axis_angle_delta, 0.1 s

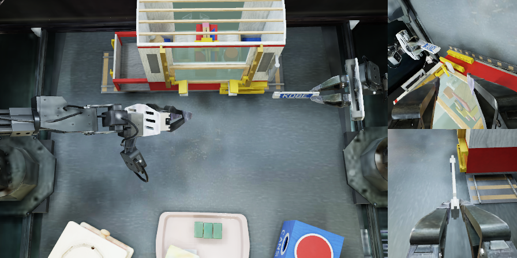R 180 -296 77, 2 96 -29, 100 -2 0, 10. L 108 39 162, 17 -81 -57, 33 59 -74, 38. Camera -147 20 976, 26 -1 -96, -2 -100 0

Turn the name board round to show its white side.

right position: 0.0 0.0 0.0; rotation: -0.54 0.61 0.58 0.1; gripper: 0.0
left position: -0.9 -0.8 0.6; rotation: 0.60 -0.64 -0.47 11.7; gripper: 3.8
